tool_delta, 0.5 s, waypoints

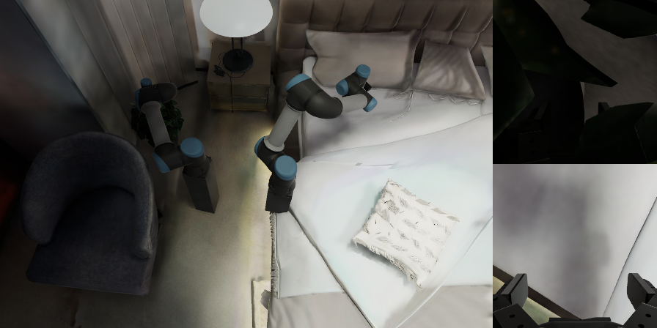R 611 1646 1252, -1 100 1, 52 1 -85, 85. L -710 2114 1516, -4 97 -25, -52 19 83, 42. Camera 2303, 0 89 46, 100 0 0

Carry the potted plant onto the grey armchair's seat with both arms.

R500500500500500500500 L500501499500500501459
